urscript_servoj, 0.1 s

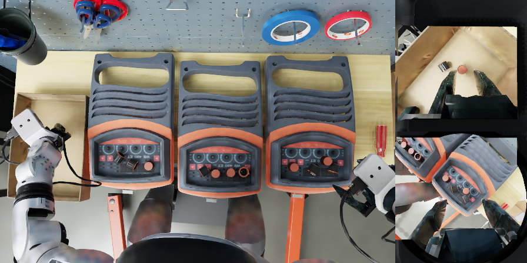R joints -8 -110 68 -5 62 -27 20, 142 -298 158, 36 39 -85, 73 -69 -1, 69. L joints -12 44 -1 35 -70 26 19, 224 375 44, 40 30 -87, 63 -78 2, 34. Camera 153 0 855, 10 2 -99, 3 -100 -2
servoj([-0.1319, -1.9185, 1.1795, -0.0917, 1.0841, -0.4648, 0.3407]) # right
rq_move(39) # right
servoj([-0.2038, 0.7705, -0.0168, 0.6180, -1.2183, 0.4451, 0.3260]) # left
rq_move(150) # left

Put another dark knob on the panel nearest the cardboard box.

rq_move(36) # right
servoj([-0.3018, 0.7396, -0.0634, 0.8311, -1.1478, 0.3921, 0.2191]) # left
rq_move(148) # left
